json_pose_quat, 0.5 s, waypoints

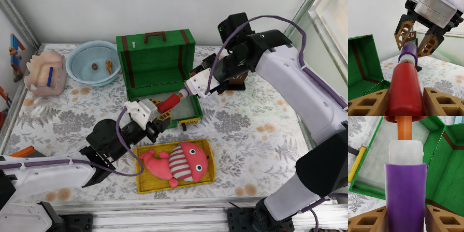R 373 -115 214, 23 48 -85, 69 53 49, 32. L 291 -10 210, 67 -74 3, -74 -67 0, 32. Camera -5 1 702, 48 -7 -88, -4 -100 6
{"right": {"position": [0.373, -0.115, 0.214], "rotation": [0.005, 0.398, 0.875, 0.276], "gripper": 0.032}, "left": {"position": [0.291, -0.010, 0.210], "rotation": [0.291, 0.637, -0.284, 0.655], "gripper": 0.032}}

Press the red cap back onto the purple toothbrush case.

{"right": {"position": [0.368, -0.105, 0.214], "rotation": [0.002, 0.387, 0.880, 0.276], "gripper": 0.022}, "left": {"gripper": 0.000}}
